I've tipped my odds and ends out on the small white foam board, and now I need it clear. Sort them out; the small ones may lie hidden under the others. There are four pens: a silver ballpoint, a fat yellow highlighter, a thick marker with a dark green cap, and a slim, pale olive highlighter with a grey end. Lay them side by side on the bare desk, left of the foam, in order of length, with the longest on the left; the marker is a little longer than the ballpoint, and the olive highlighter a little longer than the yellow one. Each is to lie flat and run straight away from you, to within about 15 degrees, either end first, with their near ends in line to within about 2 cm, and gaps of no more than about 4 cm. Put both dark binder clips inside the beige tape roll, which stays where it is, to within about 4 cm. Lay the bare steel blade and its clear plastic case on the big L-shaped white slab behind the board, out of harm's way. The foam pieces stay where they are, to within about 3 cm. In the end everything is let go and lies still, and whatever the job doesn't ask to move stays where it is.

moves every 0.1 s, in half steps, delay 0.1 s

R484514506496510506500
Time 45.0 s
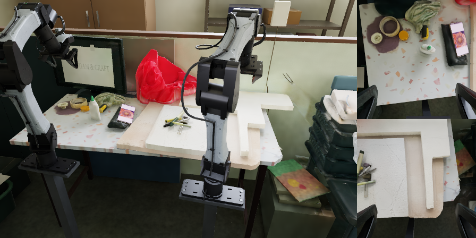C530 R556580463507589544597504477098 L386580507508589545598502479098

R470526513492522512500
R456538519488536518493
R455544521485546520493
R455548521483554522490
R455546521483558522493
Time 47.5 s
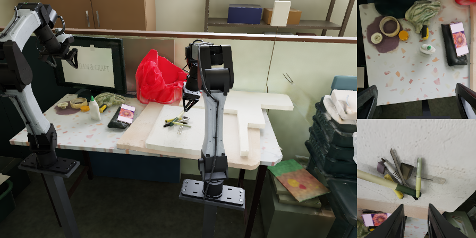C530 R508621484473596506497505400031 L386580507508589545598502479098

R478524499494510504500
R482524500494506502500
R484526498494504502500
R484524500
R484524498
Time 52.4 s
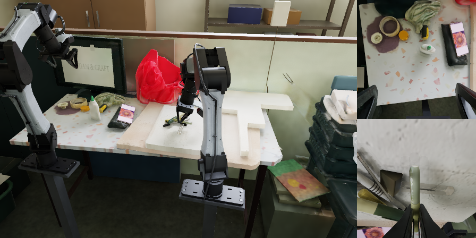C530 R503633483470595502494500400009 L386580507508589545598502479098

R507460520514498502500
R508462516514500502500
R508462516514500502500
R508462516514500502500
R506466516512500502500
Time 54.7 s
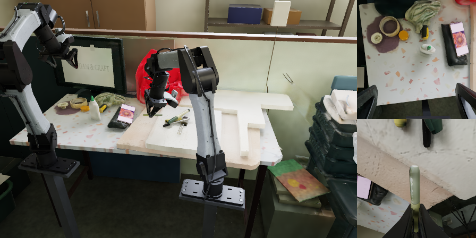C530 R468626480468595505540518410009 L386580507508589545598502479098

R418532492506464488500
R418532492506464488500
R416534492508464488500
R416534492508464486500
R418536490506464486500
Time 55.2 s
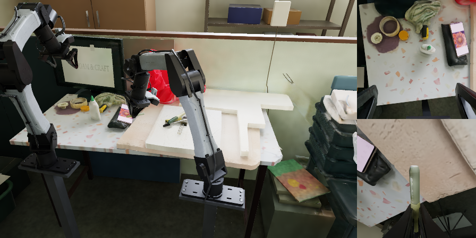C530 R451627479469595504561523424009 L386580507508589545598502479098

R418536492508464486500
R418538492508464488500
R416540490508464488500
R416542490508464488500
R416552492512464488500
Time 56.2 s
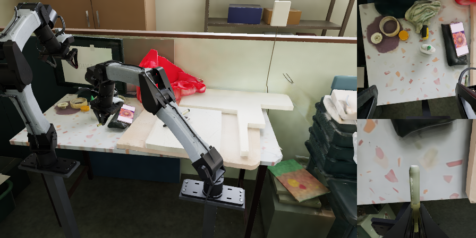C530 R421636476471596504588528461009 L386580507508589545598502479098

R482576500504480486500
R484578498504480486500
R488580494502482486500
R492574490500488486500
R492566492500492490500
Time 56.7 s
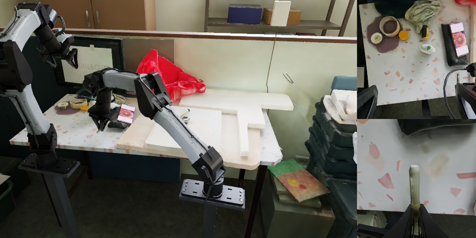C530 R419642477474596503592526470009 L386580507508589545598502479098

R492564492500494490500
R494564492500494490500
R496572488498496488500
R498576488496496488500
R500578484496496486500
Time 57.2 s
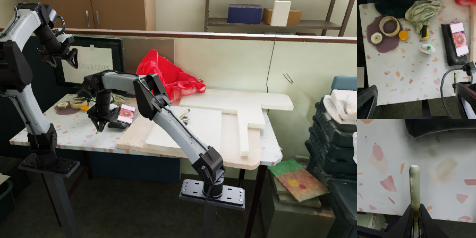C530 R417644479472596505592528472009 L386580507508589545598502479098

R502572484496496486500
R504568482496498486500
R504564482496498486500
R506564482494498486500
R506562484494498486500
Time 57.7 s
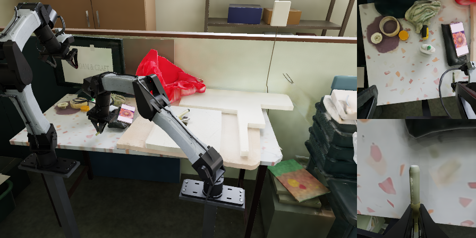C530 R417646479473596504592527473009 L386580507508589545598502479098

R506562484496498486500
R504552486496498488500
R504528490498498494500
R502508498
hold
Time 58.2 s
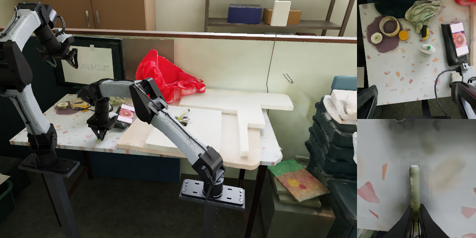C530 R417653476478598502594522473009 L386580507508589545598502479098

hold
R502500502500500500514
R502500502500500500514
R504500502500502498508
R510502502
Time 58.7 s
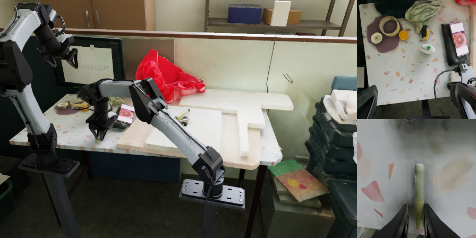C530 R416653477476597503594524474022 L386580507508589545598502479098

R510502502
R510502502
R508490502500500498500
R508478504502502500500
R502456504504500504500
R498436506508500510500
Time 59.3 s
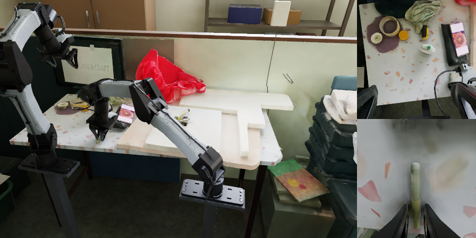C530 R417653476478598502594522474022 L386580507508589545598502479098

R496412508510500514500
R494388508512500518500
R496368508513502520500
R500360508515504522500
R514362510513508520500
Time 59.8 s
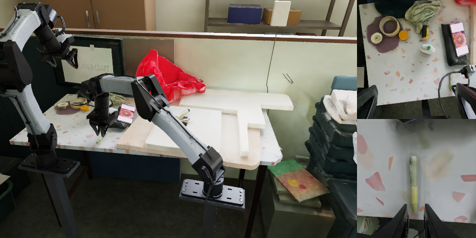C530 R419641475475597505593525474022 L386580507508589545598502479098

R530370511510510516500
R548390515504514508500
R563408526502518504500
R569424536500518502500
R569426538500518502500
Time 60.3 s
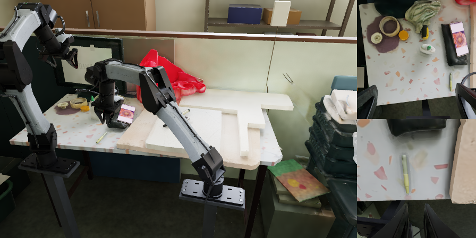C530 R429632476480598504592520468022 L386580507508589545598502479098

R569428538504516504500
R563428540510516510500
R569434536510514510505
R573442532508514508505
R575450532506512506500
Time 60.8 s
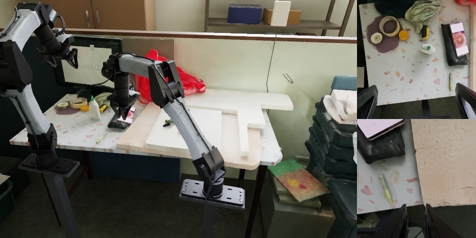C530 R445628482486599502589514456026 L386580507508589545598502479098

R575456532506512504500
R575458532506510504500
R575456530506510504500
R577456528508510504500
R577456528508512504500
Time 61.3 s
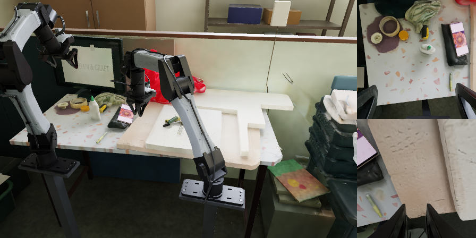C530 R463628487490599500585509447026 L386580507508589545598502479098

R579456526506512504500
R579458528506512502500
R579460528506510502505
R579462526508510502505
R579460524508510500500
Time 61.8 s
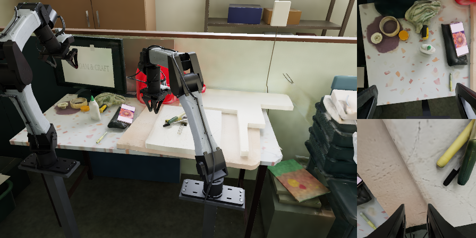C530 R478627493492600499580505440031 L386580507508589545598502479098

R579460524508510500500
R579460526508510500500
R577462526508510500500
R554462519510506502500
R543466521510504502500
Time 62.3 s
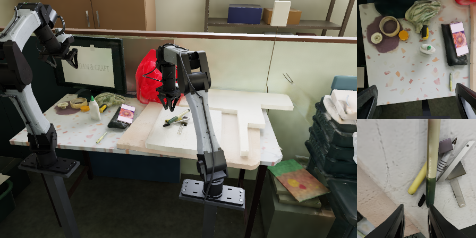C530 R494627496496600496575500434031 L386580507508589545598502479098

R538468519510504504500
R537470521510504504500
R535472521512504502500
R522472517512502502500
R512480514510500504500
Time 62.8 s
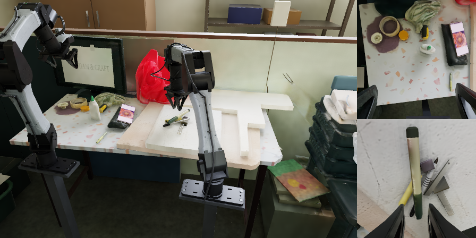C530 R501627498498600496573499432031 L386580507508589545598502479098

R508486512510500504500
R508490510510500504500
R508496508508502504500
R508494508508502504500
R510492510510502504500
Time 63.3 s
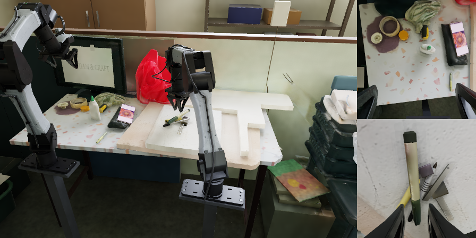C530 R502630498498600496573499432031 L386580507508589545598502479098

R508488510510502504500
R506482508510502504500
R504476508510502504500
R504474508510500504500
R504474508510500504500
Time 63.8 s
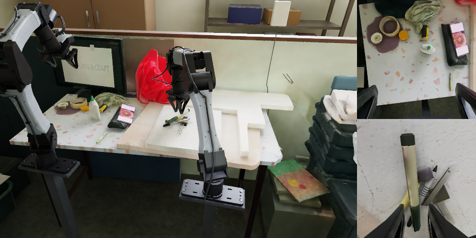C530 R502631498498600495573498432031 L386580507508589545598502479098

R504474508510502504500
R502474508510502504500
R500476504508500504500
R498486502
R498496500
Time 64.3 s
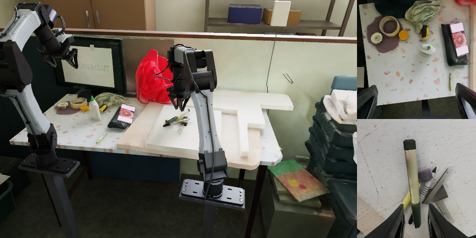C530 R503628499496600500573503432031 L386580507508589545598502479098

R498504500
R498504500
hold
R498504500
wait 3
R496512494498496500500
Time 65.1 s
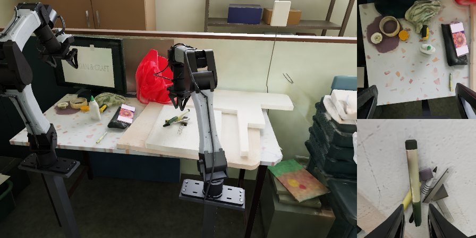C530 R503628500496600500573503432031 L386580507508589545598502479098

R492524488496492500500
R492528488496490500500
R492526492498490500500
R494520496500494500500
R494518496
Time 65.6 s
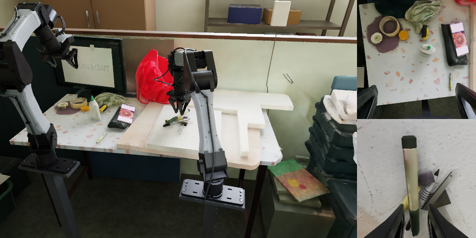C530 R503634498496600498576502435031 L386580507508589545598502479098

R494510496
R496508496
R496510498
R494506498
R494504498
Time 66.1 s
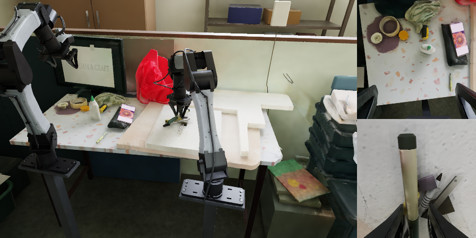C530 R503637498496600498576502435031 L386580507508589545598502479098

R494506498
R494506500
R494504502502498500500
R494502502
R494502498
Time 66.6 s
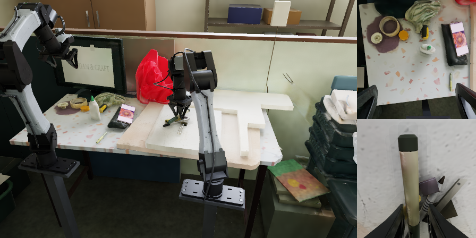C530 R503639499496600499576503435031 L386580507508589545598502479098

R496500498
R496498498
R494498500
R494498500
R496498500
R496496500
R496498500
R496496500
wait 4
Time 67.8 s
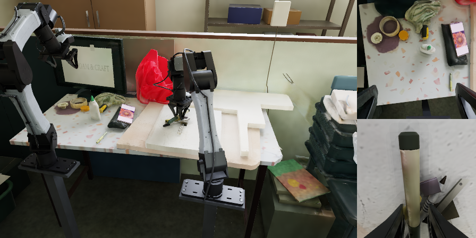C530 R503639498496600499576502435031 L386580507508589545598502479098

hold
hold
R502498502502500500478
R502498502502500500478
R502498500500500500490
R502500500500500500495
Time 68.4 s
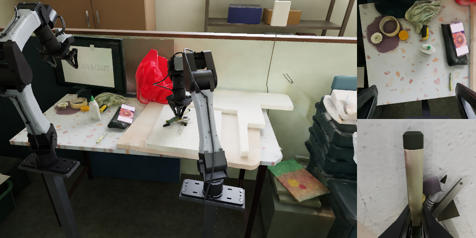C530 R503638499495600499576503435014 L386580507508589545598502479098

R502502500500500500495
R502502500500500500495
R500478508504500500490
R498456516508500502490
R495434520508500502504
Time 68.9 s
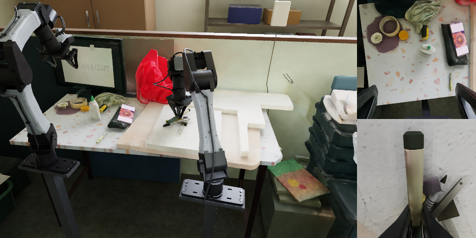C530 R503637498496600499576503435014 L386580507508589545598502479098

R495418520510500502500
R496440518510500502490
R498468514508500502490
R500486510
R500488508
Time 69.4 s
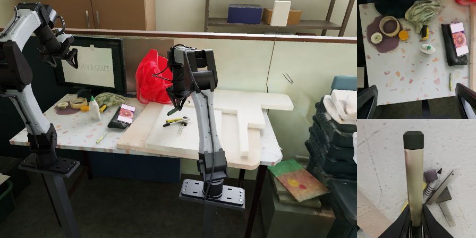C530 R502629500495600502576505436014 L386580507508589545598502479098

R500488508
R500488508
R500492508
R500496504
hold
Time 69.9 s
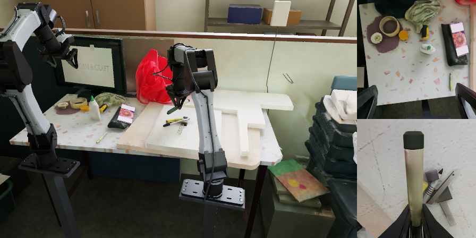C530 R502627501494600504576507436014 L386580507508589545598502479098

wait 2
R480502497500498502490
R458502495502496504490
R432504490502494508490
R412506486502492510490
R406508488504492512490
R406510488504494514490
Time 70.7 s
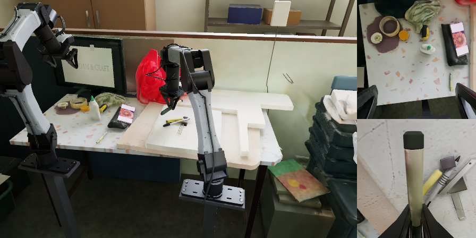C530 R491627499491599505580510441014 L386580507508589545598502479098

R408512486504494514490
R410514484502494514490
R410518480500494514490
R411520478498494514490
R408524480498494512490
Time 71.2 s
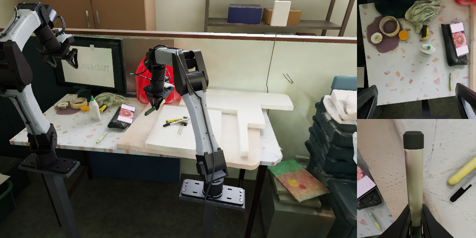C530 R473626497482598510583521449014 L386580507508589545598502479098

R408526480498494512490
R406530484498494512490
R406536484496494512490
R408542484494494510490
R408542484494494510490
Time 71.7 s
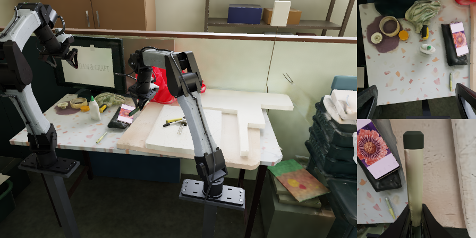C530 R456626494473595513585530456014 L386580507508589545598502479098

R406540484496494510490
R406538484496494510490
R406538482496492510490
R406540484496492510490
R408542484496492510490
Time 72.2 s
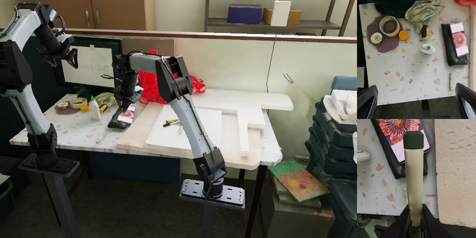C530 R438627492465593514585538463014 L386580507508589545598502479098

R408544482496492510490
R408544480496492508490
R406546480496492508490
R408554482496492508490
R412564482496492508490
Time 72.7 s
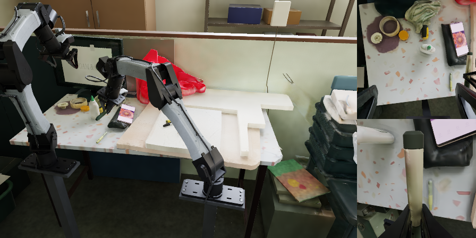C530 R420628490457589515584546471014 L386580507508589545598502479098

R420580486496492508490
R428590488496492508490
R452580489494494504490
R468580489492494500490
R474580491494496502490
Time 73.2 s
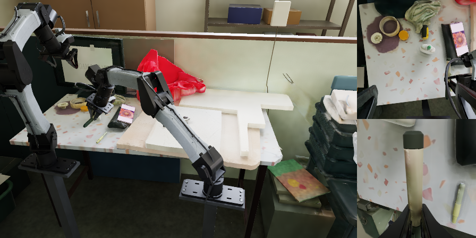C530 R408636490450586514582552476014 L386580507508589545598502479098

R474582493494494502504
R484590484490494496490
R491596480488494492495
R493596480488496492495
R495592480488496492495
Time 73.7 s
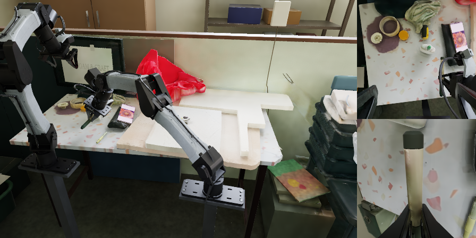C530 R404639492446583516580556478014 L386580507508589545598502479098

R497590478488496492490
R497592478488496490490
R497594478488496490490
R497592478488496490490
R497578480490496492490
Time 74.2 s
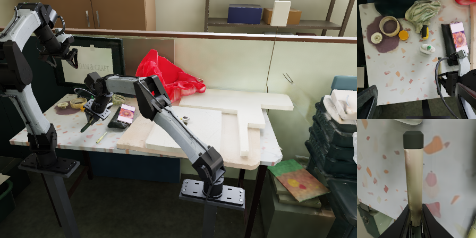C530 R403644492447583515580556478014 L386580507508589545598502479098

R499568480490496492490
R498562482490498494490
R498562482490498494490
R498562482490496494504
R498562482490496494490
R500556482492498494495
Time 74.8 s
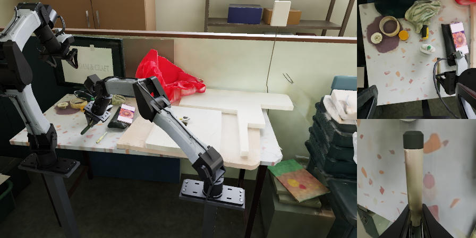C530 R403648491447584514581554478014 L386580507508589545598502479098

R500536486494498496495
R502516492496500498495
R502504498
hold
R504502502
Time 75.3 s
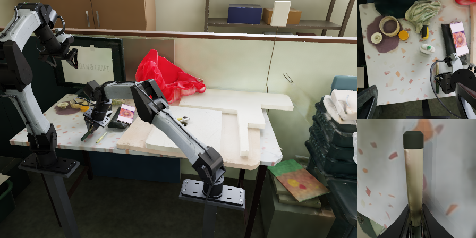C530 R403652489449585511582553478014 L386580507508589545598502479098

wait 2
R502502502
R502504502
R502502502500500498514
R502502502500500498514
R500500502500500500509
R502502502
R502504502
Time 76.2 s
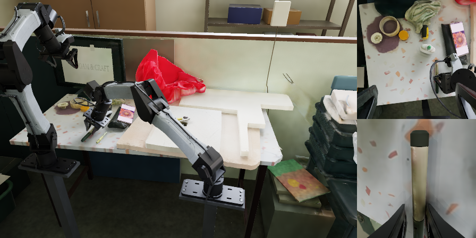C530 R403652489448585510582553478027 L386580507508589545598502479098

R502504502
R502490502502500500500
R500478502
R500458504504500504500
R496438506508500508500
R494414510512502512500
R494390508514502514500
R506368506514504514500
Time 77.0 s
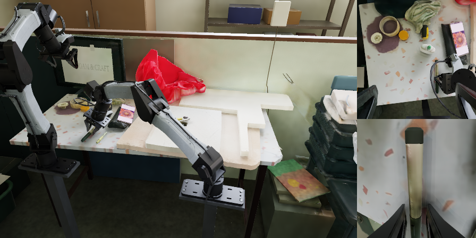C530 R404650488449586509583551477027 L386580507508589545598502479098

R518350504514506514500
R540354505512514512500
R556372503510520510500
R572400506508526508500
R582418514508528508500
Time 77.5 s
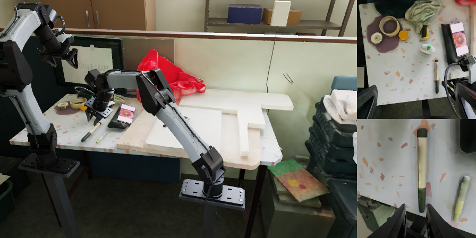C530 R412636485448585514580553472027 L386580507508589545598502479098

R592432516508530508500
R592438516510530508500
R590440514510530506500
R590442512508530506500
R590444512508530508500
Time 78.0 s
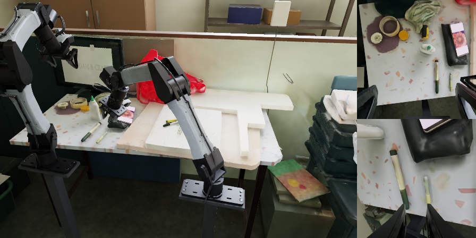C530 R428634485452585521575552460027 L386580507508589545598502479098

R590446514510530508500
R590446512510528506500
R590448512510528506500
R590450512510528506500
R590452510510528506500
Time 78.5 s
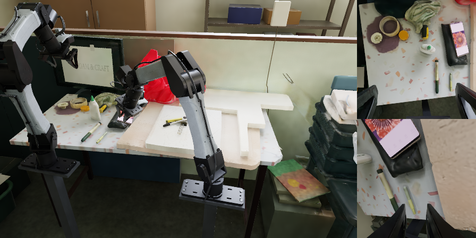C530 R445633485456586527568552448027 L386580507508589545598502479098

R590456510510528506500
R590456510510528506500
R590458510510528504496
R590460508510528504500
R590462508510528504500
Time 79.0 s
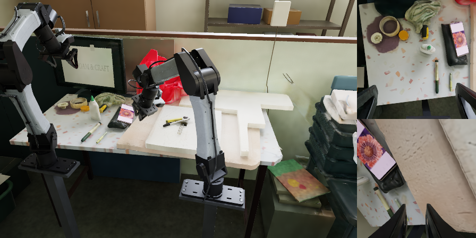C530 R463632485462586533559551437024 L386580507508589545598502479098

R590464508510528504500
R590464508512528504500
R590466506512528504500
R592466504510528502500
R592468504510526502500
